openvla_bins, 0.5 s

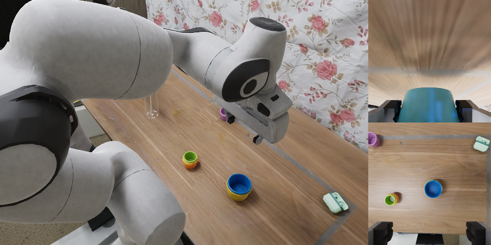R 151 17 740, -1 71 70, 63 55 -55, 78. L -191 -286 1407, 52 85 -5, 77 -45 45, 57. Camera 837, 0 -71 -70

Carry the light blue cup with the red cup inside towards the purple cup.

124 124 142 128 123 123 255 138 136 120 129 128 128 172
